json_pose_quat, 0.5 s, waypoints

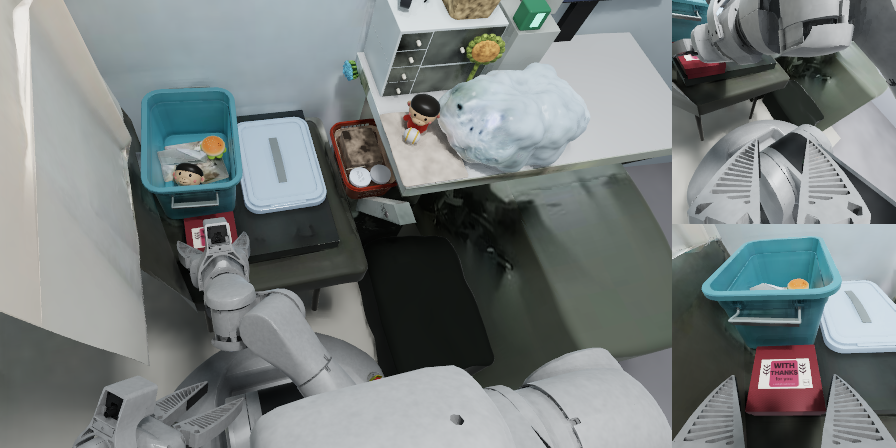R 471 79 69, 69 5 -72, 0 -100 -7, 119. L 147 107 188, 32 -65 -70, -58 -71 40, 61. Camera 37 58 982, 41 -23 -88, -25 -96 14
{"right": {"position": [0.471, 0.079, 0.069], "rotation": [0.033, -0.928, 0.011, -0.371], "gripper": 0.119}, "left": {"position": [0.147, 0.107, 0.188], "rotation": [0.293, 0.889, -0.241, 0.258], "gripper": 0.061}}

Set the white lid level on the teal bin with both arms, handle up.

{"right": {"position": [0.487, 0.054, 0.072], "rotation": [0.029, -0.915, -0.026, -0.401], "gripper": 0.120}, "left": {"position": [0.164, 0.093, 0.185], "rotation": [0.293, 0.887, -0.214, 0.284]}}
